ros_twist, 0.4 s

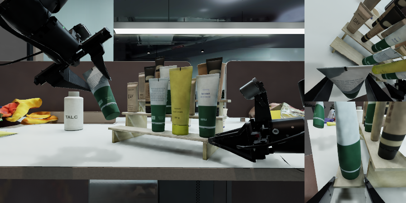R 317 -134 39, 54 83 -17, 84 -55 -1, 49. L 347 121 156, 73 -42 -54, -10 -85 52, 46. Camera -38 -5 116, 100 2 0, 2 -100 0

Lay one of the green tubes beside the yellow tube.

right_twist: {linear: {x: 0.000, y: 0.000, z: 0.000}, angular: {x: 0.00, y: 0.00, z: 0.00}}
right_gripper: {position: 0.042}
left_twist: {linear: {x: -0.059, y: 0.069, z: 0.005}, angular: {x: -0.39, y: 0.38, z: 0.51}}
left_gripper: {position: 0.040}
